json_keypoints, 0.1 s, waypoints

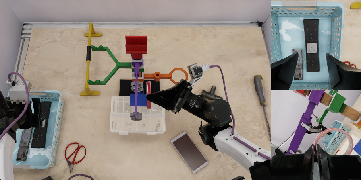R 283 -39 275, 42 88 22, 48 -1 -88, 6. L 270 388 121, 61 -3 -79, -3 -100 1, 64. Camera -7 1 983, 40 2 -92, 0 -100 -2
{"right": {"points": [231.6, -144.8, 249.0, 276.4, -39.1, 286.3, 288.6, -39.5, 263.8]}, "left": {"points": [196.0, 391.7, 215.9, 268.1, 346.2, 121.6, 271.0, 429.9, 120.7]}}

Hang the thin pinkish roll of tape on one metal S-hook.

{"right": {"points": [232.4, -142.9, 247.0, 282.0, -40.6, 286.5, 292.1, -40.8, 269.3]}, "left": {"points": [196.0, 390.7, 216.5, 268.7, 346.6, 122.1, 271.1, 429.9, 121.8]}}
